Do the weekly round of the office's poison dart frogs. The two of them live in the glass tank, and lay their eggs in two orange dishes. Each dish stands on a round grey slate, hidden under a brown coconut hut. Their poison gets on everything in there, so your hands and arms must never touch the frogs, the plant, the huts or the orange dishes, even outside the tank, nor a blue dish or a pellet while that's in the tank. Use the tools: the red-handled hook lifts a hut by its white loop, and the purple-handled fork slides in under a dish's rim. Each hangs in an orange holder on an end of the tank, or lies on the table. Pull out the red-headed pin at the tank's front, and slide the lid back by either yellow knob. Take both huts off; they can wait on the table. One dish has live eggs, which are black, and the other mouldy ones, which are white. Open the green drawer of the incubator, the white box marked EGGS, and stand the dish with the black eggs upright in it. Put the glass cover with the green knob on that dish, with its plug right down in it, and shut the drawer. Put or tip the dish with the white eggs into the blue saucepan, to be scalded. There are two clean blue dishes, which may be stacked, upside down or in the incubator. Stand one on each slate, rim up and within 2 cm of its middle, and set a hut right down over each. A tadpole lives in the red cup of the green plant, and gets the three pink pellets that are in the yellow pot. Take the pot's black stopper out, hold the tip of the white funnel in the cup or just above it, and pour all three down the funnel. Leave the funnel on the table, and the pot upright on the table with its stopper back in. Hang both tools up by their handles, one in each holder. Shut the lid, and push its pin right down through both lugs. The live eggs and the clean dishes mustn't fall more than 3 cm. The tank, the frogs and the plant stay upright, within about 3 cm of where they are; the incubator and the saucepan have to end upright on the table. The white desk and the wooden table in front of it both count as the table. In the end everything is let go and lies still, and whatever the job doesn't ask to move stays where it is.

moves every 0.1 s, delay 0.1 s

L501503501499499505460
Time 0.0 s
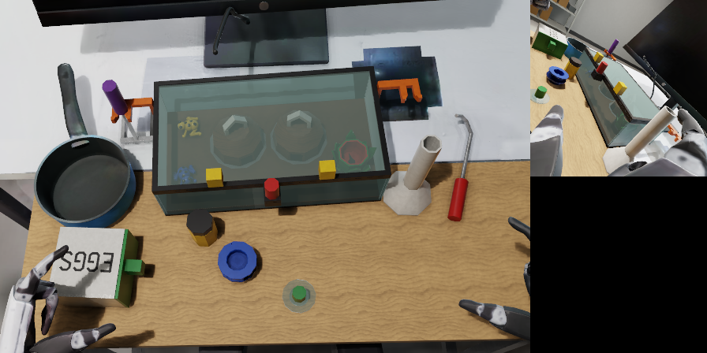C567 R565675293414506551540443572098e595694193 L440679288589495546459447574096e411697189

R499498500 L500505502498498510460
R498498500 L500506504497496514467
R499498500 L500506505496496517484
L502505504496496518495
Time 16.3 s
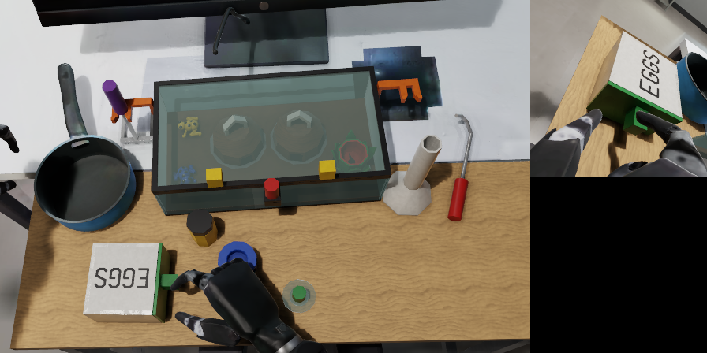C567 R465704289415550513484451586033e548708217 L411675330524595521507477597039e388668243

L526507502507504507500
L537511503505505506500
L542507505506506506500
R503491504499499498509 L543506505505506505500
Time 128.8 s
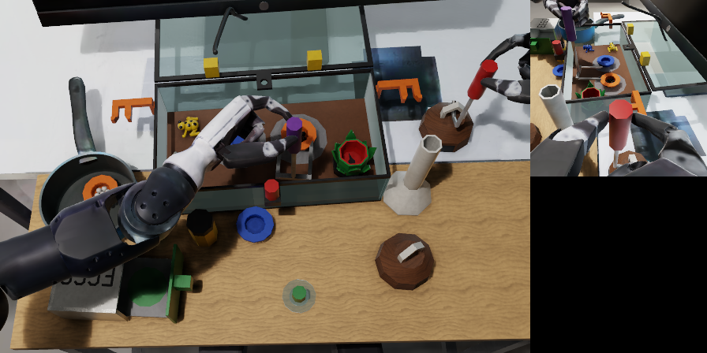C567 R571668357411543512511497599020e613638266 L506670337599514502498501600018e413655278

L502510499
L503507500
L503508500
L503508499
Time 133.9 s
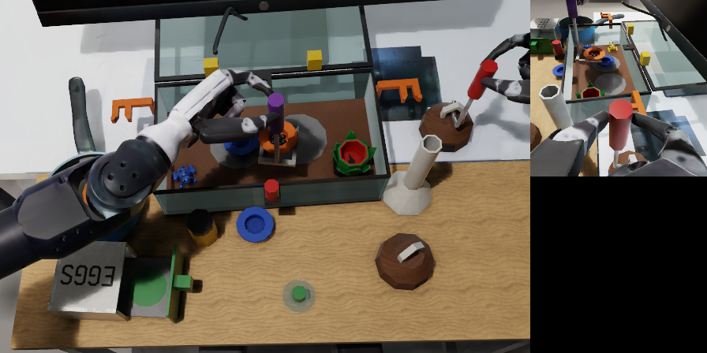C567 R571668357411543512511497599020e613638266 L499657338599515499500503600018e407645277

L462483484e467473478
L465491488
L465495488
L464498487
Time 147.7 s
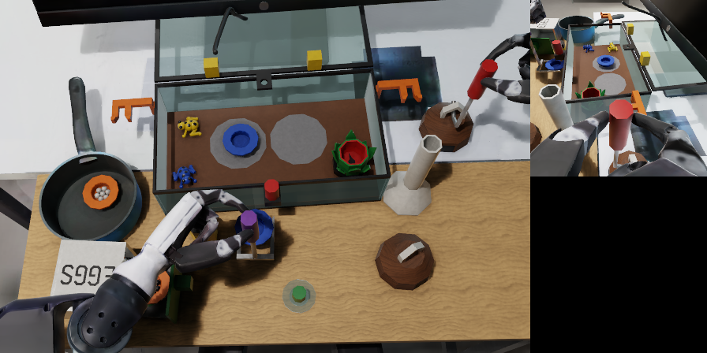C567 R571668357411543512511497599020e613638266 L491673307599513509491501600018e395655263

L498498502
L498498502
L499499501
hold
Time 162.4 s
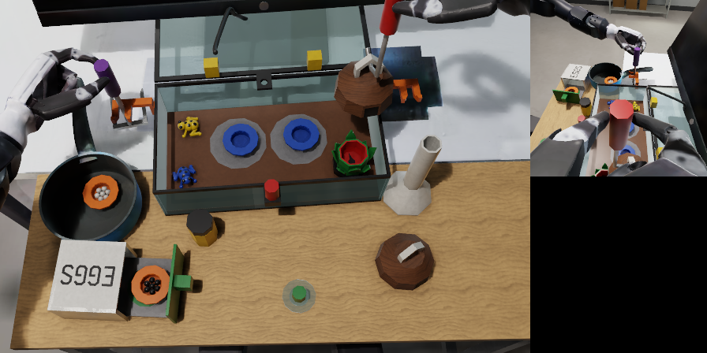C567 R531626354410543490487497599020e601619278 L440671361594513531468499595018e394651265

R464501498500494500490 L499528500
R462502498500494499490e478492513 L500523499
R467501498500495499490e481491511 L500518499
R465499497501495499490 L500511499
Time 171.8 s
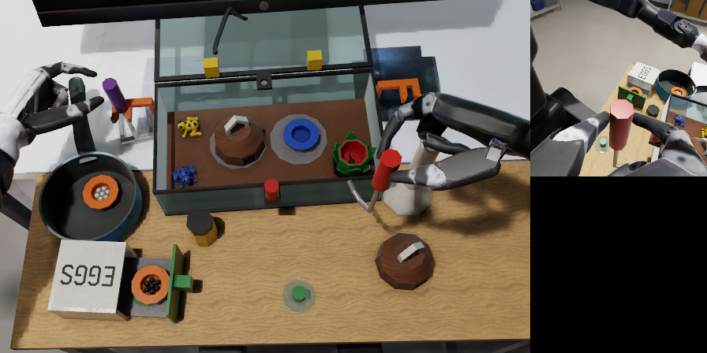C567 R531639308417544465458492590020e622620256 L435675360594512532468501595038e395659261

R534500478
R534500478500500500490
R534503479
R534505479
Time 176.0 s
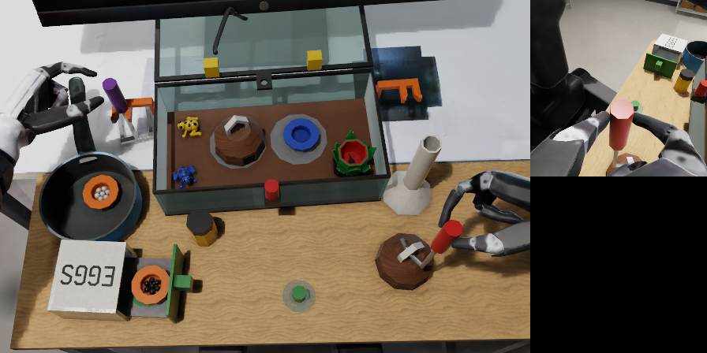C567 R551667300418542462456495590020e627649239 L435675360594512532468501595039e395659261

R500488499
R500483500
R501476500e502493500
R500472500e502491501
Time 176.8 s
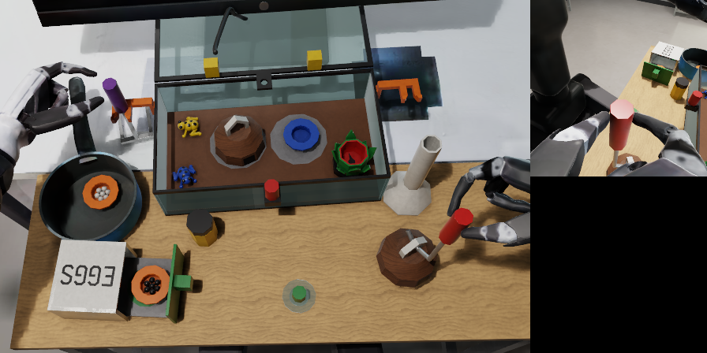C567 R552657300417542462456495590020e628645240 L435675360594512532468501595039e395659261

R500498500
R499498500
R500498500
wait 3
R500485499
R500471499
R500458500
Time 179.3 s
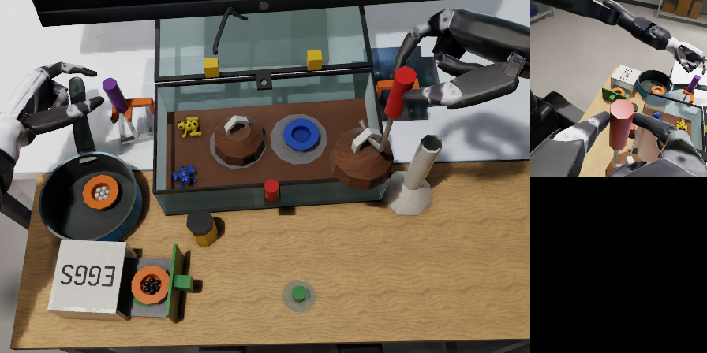C567 R532627328416543468462495592020e612626269 L435675360594512532468501595039e395659261

R473499527e474491524
R476499523e477490520
R476497524502501500490
R474496527
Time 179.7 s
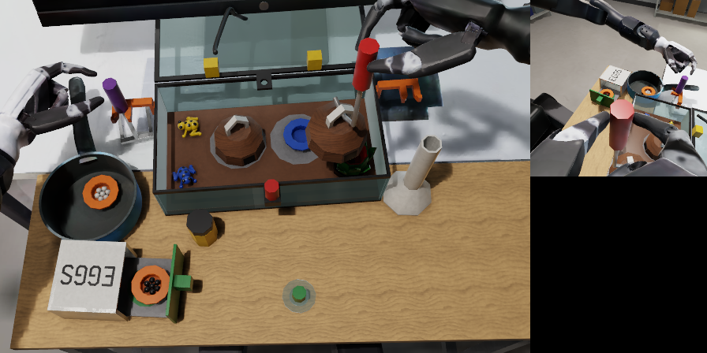C567 R524628337416543468463495593020e603625277 L435675360594512532468501595039e395659261

R477498525
R475507522501500499490
R475515523
R479515518
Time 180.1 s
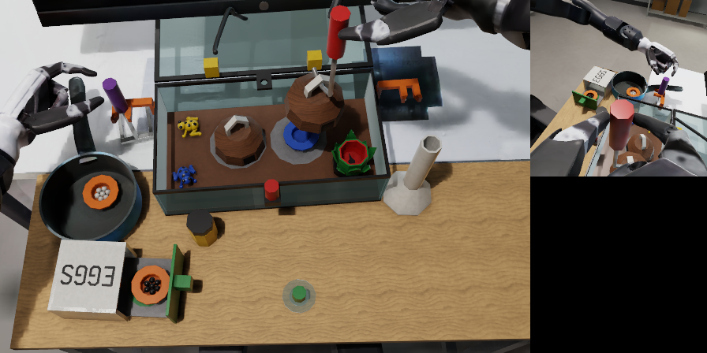C567 R517628347415544472465493594020e594625283 L435675360594512532468501595039e395659261

R486524510500500500490
R492533505
R496536503
R499536502
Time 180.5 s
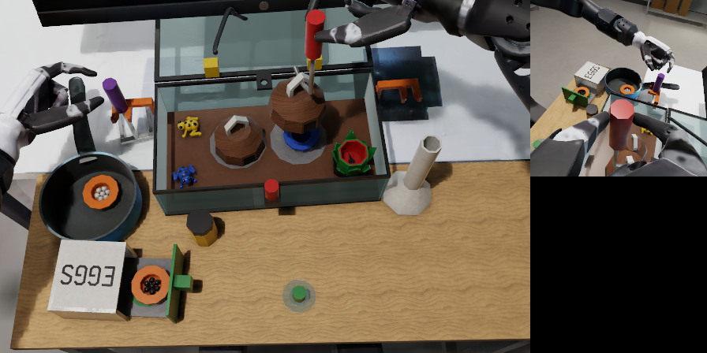C567 R512636351415545472465492593020e588629286 L435675360594512532468501595039e395659261

R499531501
R499526500
R499522500
R499514500
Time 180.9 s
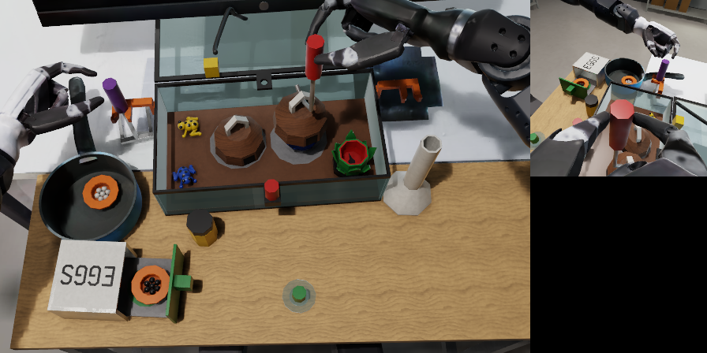C567 R513647351415544471465493593020e588635286 L435675360594512532468501595039e395659261

R499511501
R500510501
R499511500
R499511500
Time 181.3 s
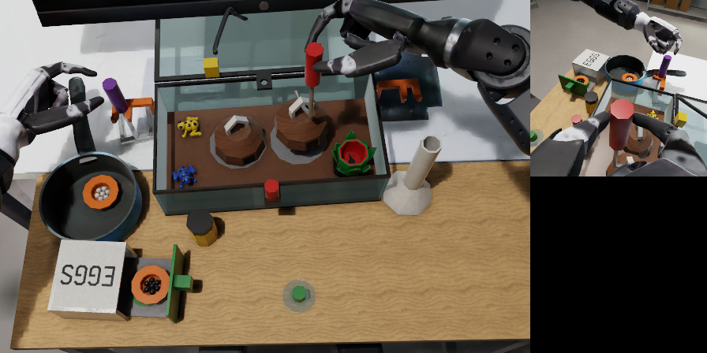C567 R513650351415544471465493593020e588637286 L435675360594512532468501595039e395659261

R499511500
R499511501
R499510501
R499506501
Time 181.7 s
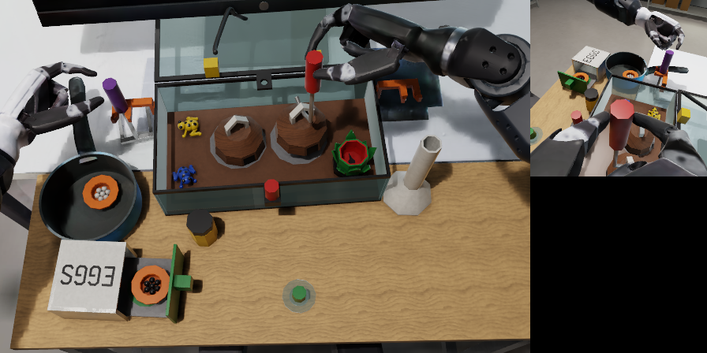C567 R513654351415544471465494593020e587639285 L435675360594512532468501595039e395659261

R499503500
R499502500
R500502501
R500502501
hold
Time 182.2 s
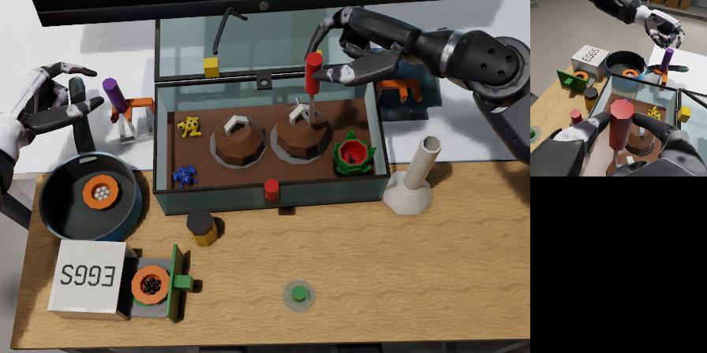C567 R513655351415544471465494594020e587640285 L435675360594512532468501595039e395659261

hold
hold
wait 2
R501503501500501501490
R503506503
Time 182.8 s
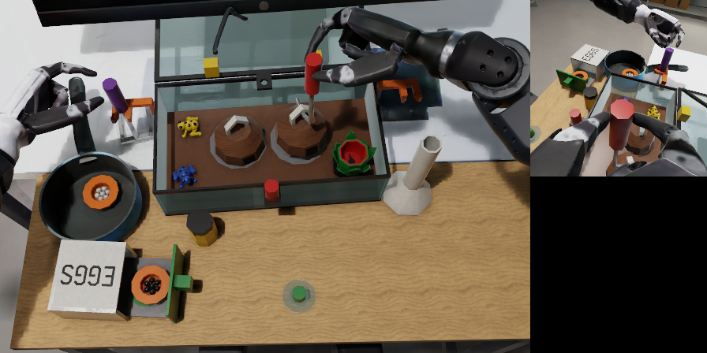C567 R513655352415544472466493594020e587640285 L435675360594512532468501595039e395659261

R502507502
R501508500
R500514499
R500521499
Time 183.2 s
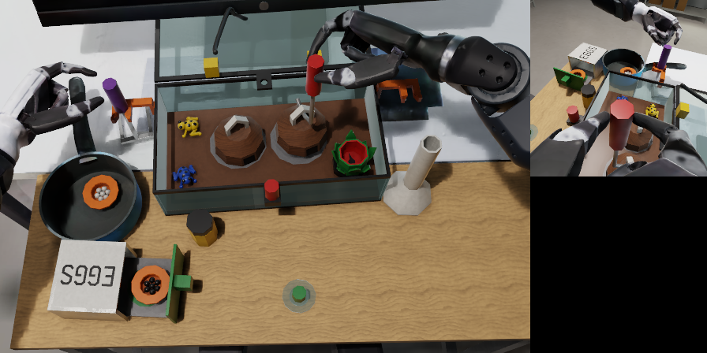C567 R513657352414544473466493594020e587642285 L435675360594512532468501595039e395659261

R499521500
R499519499
R499511499
R500506500
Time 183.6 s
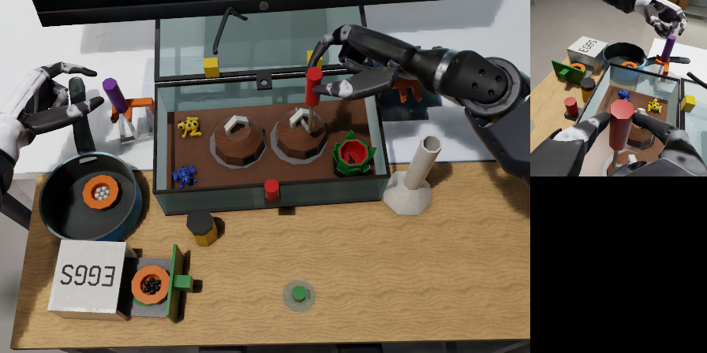C567 R513664352414544472466493594020e586645285 L435675360594512532468501595039e395659261

R503502498
R504501495
R504501495
R506502497e505506496
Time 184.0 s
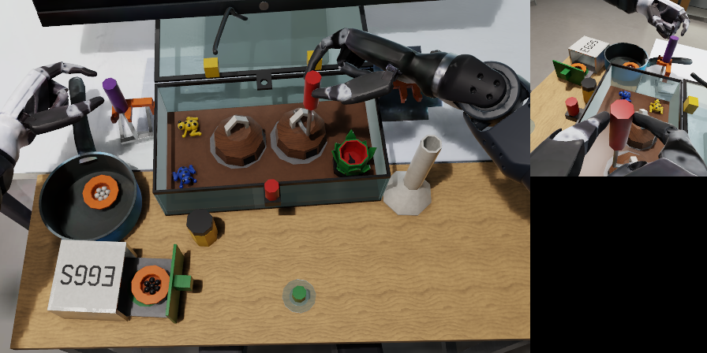C567 R513664351414544472465492594020e586646284 L435675360594512532468501595039e395659261

R508501491e512508491
R509500484
R508502487
R510502490
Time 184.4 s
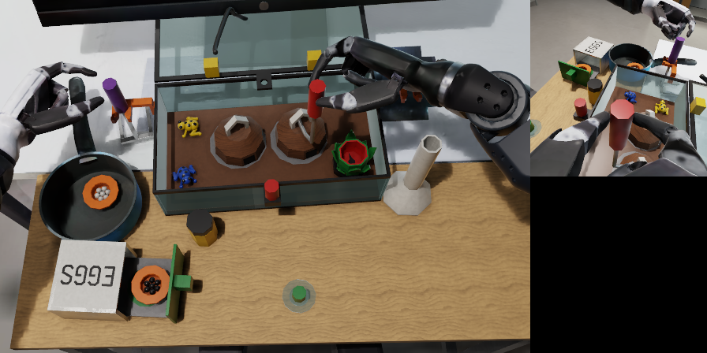C567 R514664347414544472465492593020e590648282 L435675360594512532468501595039e395659261

R508501490
R507501492
R505501497
R503501500
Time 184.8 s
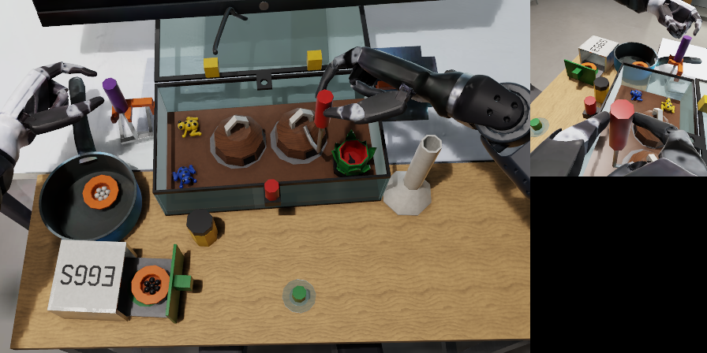C567 R516665344415544472465492594020e594648279 L435675360594512532468501595039e395659261

R503491497
R504482494
R504486496
R504492499
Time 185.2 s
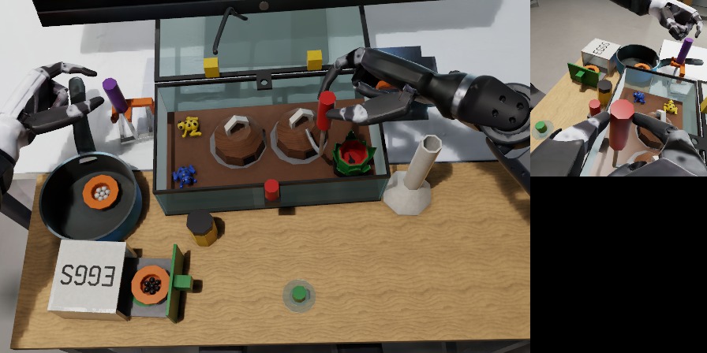C567 R517662342415544472466493594020e596647278 L435675360594512532468501595039e395659261

R502498500
hold
hold
hold
L503492498503502504500
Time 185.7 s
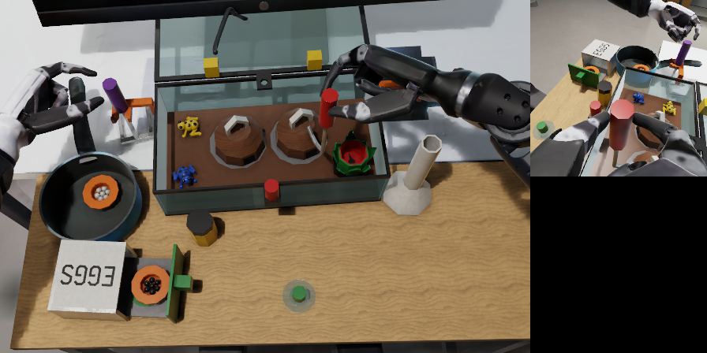C567 R517661342415544472466493594020e597646278 L435675360594512532468501595039e395659261

L505485495505505509500
L514485487505510512500
L521486481505513513500
R506486501500503501490 L527493475504515513500
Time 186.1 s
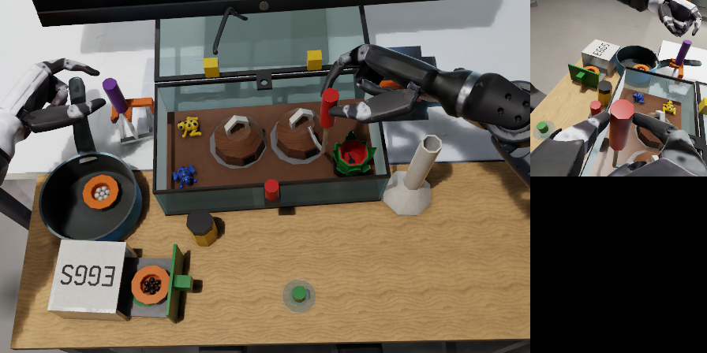C567 R518661342415544472466493594020e598645278 L440671355594524523479492597039e392655260

R512473502500505501490 L528497474504515513500
R511477502501504500490 L518499484502509508500
R520484503501508499490 L516498486502508507500
R529488503500512499490 L519500482503510509500
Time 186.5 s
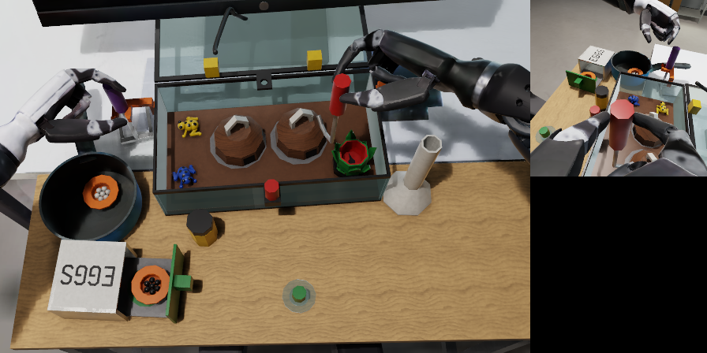C567 R521653343413543478472493596020e601642276 L447670348593535511493486599039e390651260

R532489502500511499490 L519500482502510509500
R536495504500513500490 L520500482503510509500
R539500505500515500490 L521499480504511510500e499496500
R533504502499512499490e521489482 L519499482503510508500
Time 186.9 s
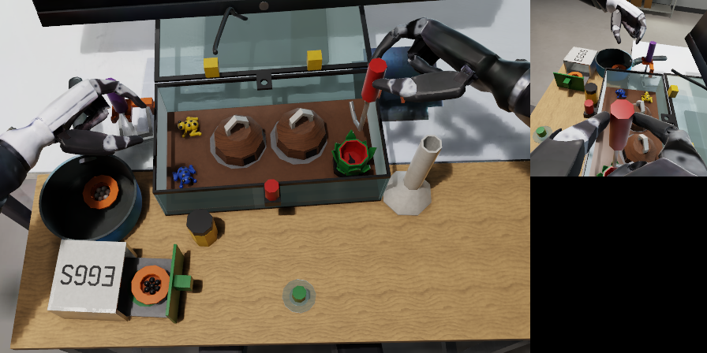C567 R532649345410543493489492599020e609639271 L455670341588547500509482598039e389649260

R533509502499513499490e519488482 L519498483504509507500
R536510503500514499490 L521499481505510509500
R532509502500512499490 L520499482504509508500
R523523501499508499490 L519499484504509508500
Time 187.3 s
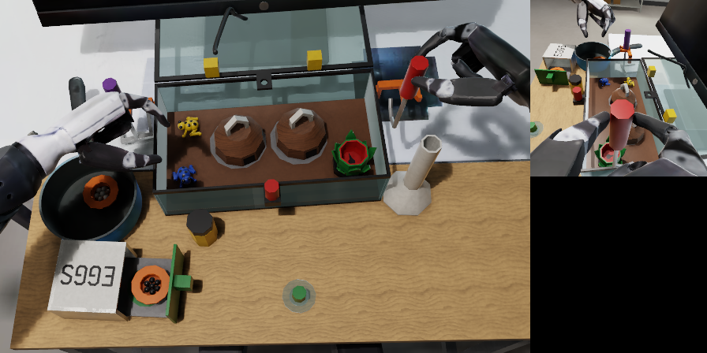C567 R545650346410543510507492599020e615637264 L462670334582556493524478595039e389647261

R515534500499505499490 L519500483505510508500
R512541500499505499490e502511494 L521499482505510508500
R507530500498503500490e501505497 L514500488503506505500
R505529499 L516500487503507505500
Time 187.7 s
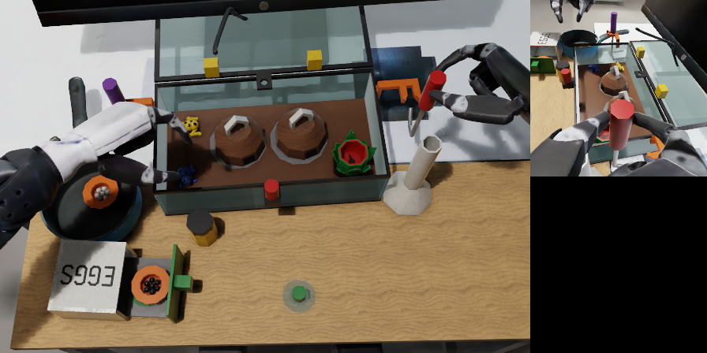C567 R551661347412544517515493599020e617640260 L469670328575565487537475590039e390645262

R504531500500501500490 L520501483505509507500
R503537499500502500490 L523500480506510507500
R501531498 L527499477507511507500
R500518498 L529500474509513508500
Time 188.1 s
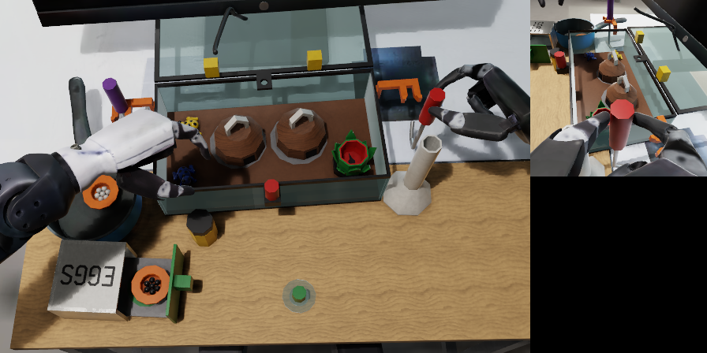C567 R553671347412544519518493598020e617644260 L475670323567573485548473583039e391643264

R500508499 L523499480506510506500
R498504508 L523499480506510506500
R497504517 L525500478509511507500
R495503515 L524500479507510505500e510502509
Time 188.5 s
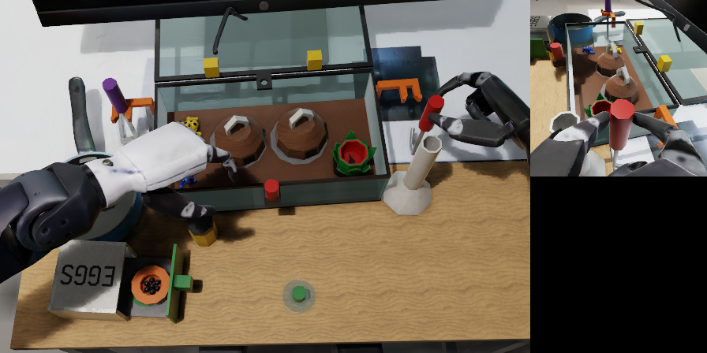C567 R554675349412544520519494598020e616647260 L484670315558580485561469573039e393642267

R493502516 L524500479506509505500
R494504519 L527500476508510505500
R494504519 L527498476508511503500
R494502510 L527500475508510503500
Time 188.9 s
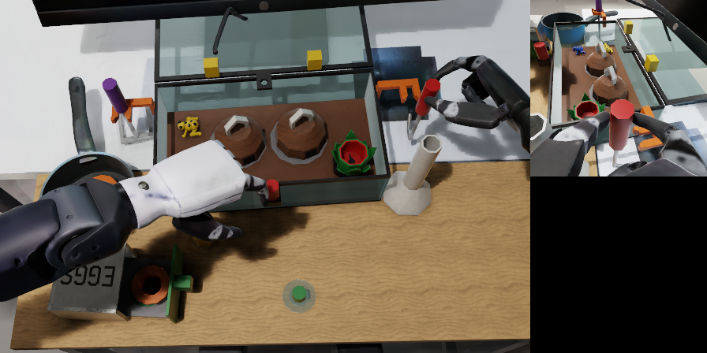C567 R554676356412544520519493598020e611648265 L493670307550586488572467561040e397642271

R494501503 L528502475509510504500
R497501500 L528502473508511504500
R498501499 L523514478505508506500
R498501499 L517526483502504508500e520520509
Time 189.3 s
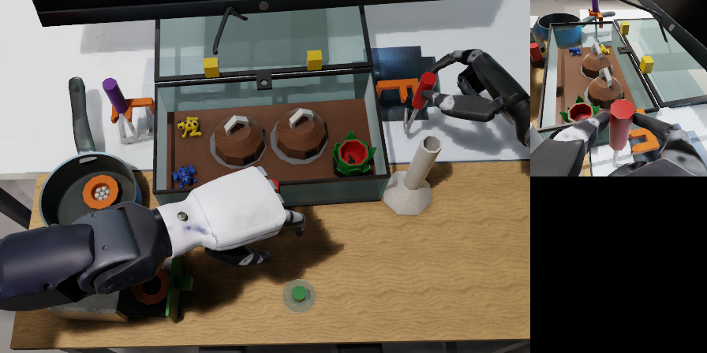C567 R553676358412543520519493598020e609649267 L502671299544590493580464548040e403643275

R498501499 L516533483500503508500e521526507
R498501499 L512536487497501507500
L506538493496498508500
L502540498496496509500
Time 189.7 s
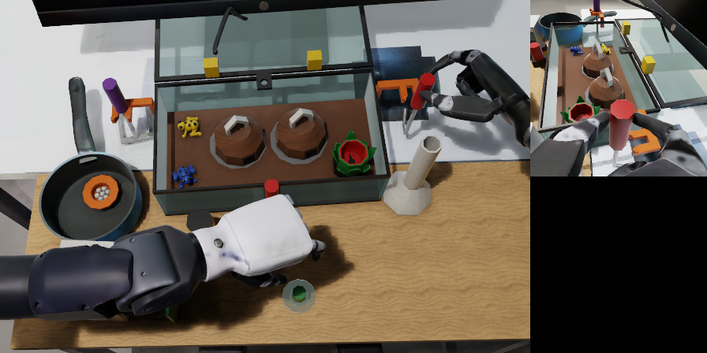C567 R552676357412543519518493598020e609649267 L507682295533594493585473546040e410650278

L502527497497497506500e511527495
L502526497496497506500e512531494
L503527497495496506500
L503528497495496507500
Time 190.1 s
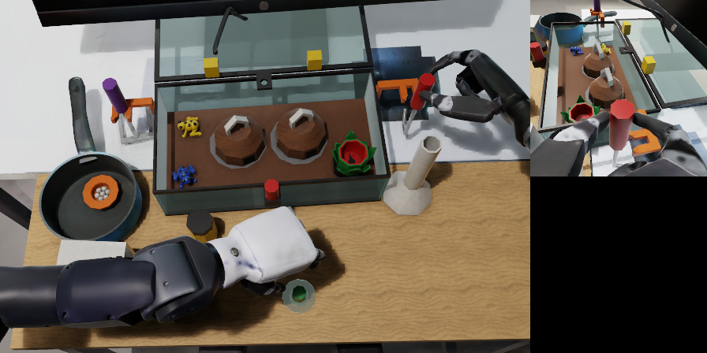C567 R552676357412543519518493598020e609649267 L506694295524597491584484552040e414658277

L503523497497497506500e514523495
L503515498498499504500e511525492
L504513496497499502500
L503512497498498502500
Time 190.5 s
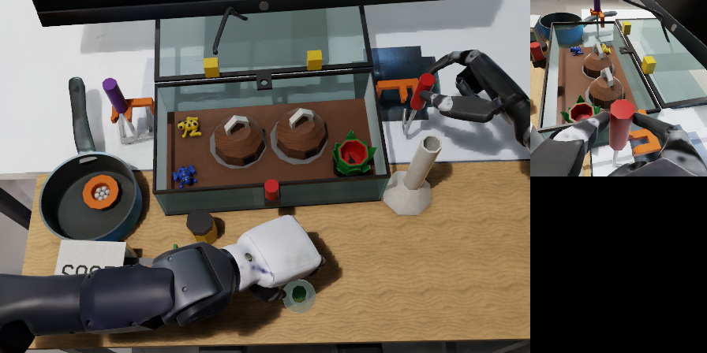C567 R552676357412543519518493598020e609649267 L506702295516598488583493555040e418665276

L502511498498498503500
L501510498498499503500e509521491
L501509499e509525488
L504510496498499501500
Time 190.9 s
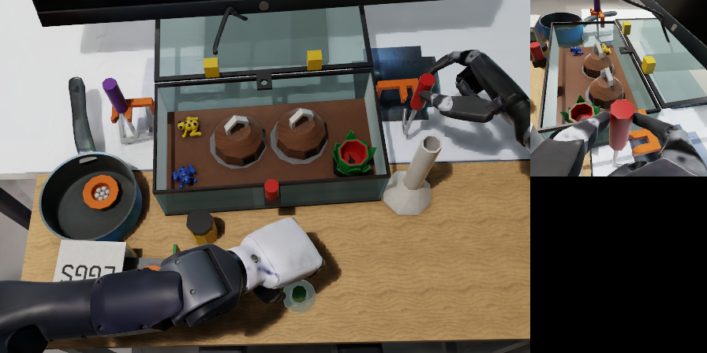C567 R552676357412543519518493598020e609649267 L506705295512598488582497557040e420669274

L502510497498499502500
L502507498e509516491
L501504499e507515492
L503502497
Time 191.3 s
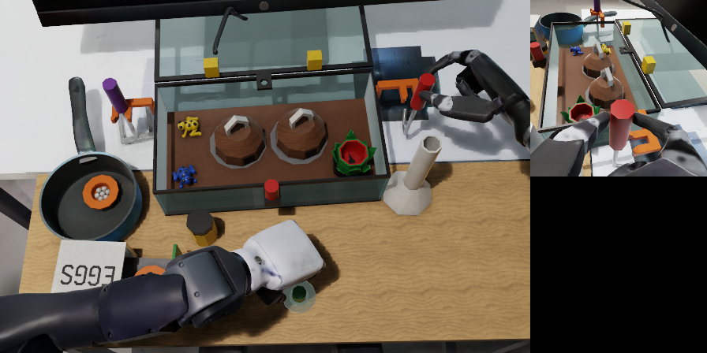C567 R552676357412543519518493598020e609649267 L506708295510599487582499558040e423675271

L502501498
hold
hold
hold
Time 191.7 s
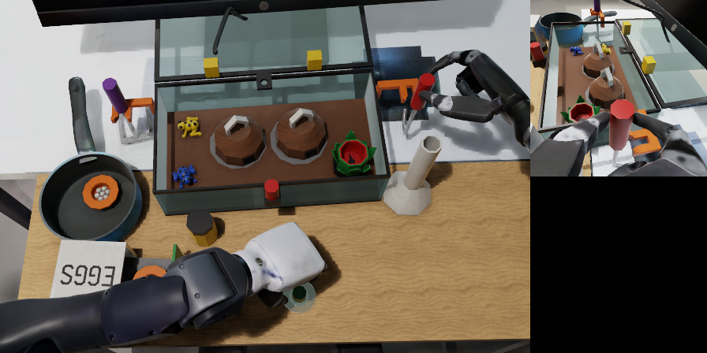C567 R552676357412543519518493598020e609649267 L507708294511598486582499558040e423677270

hold
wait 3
R498500504
R497501509500499499490
R497500513 Le506512492
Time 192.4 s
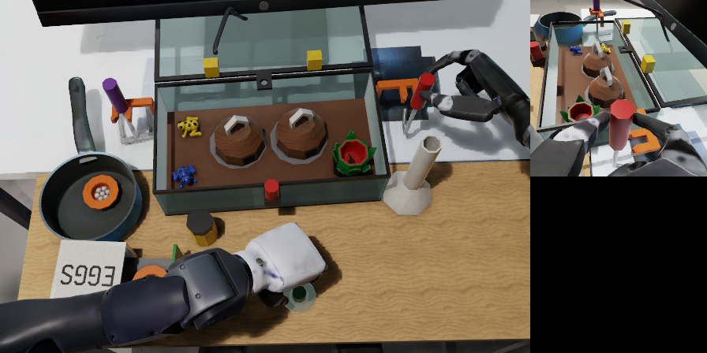C567 R552677358412544519518493598020e608649268 L507708294511598486582499558040e424677270

R497499516 Le507515490
R497498518 L502501498
R496498519
R496498513
